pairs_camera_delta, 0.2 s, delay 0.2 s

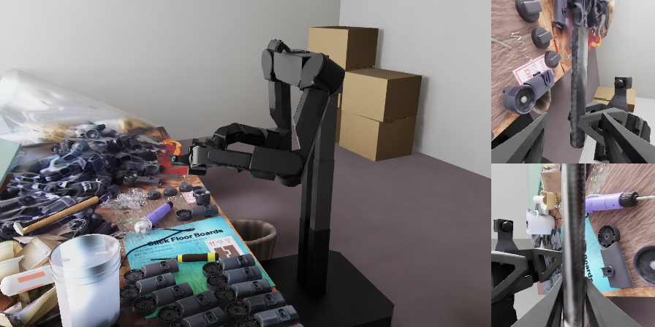R -170 -1 1775, -46 67 -58, 6 67 74, 22. L -196 -1 1720, -24 13 96, 3 -99 14, 56. Base. Camera 796, 0 -94 -34

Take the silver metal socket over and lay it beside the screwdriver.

R: position x=+8 y=+5 z=-7 rotation rx=+0.0 ry=-1.2 rz=-0.6 grip=-22 | L: position x=-4 y=+3 z=+25 rotation rx=+0.3 ry=+0.4 rz=-0.4 grip=+2
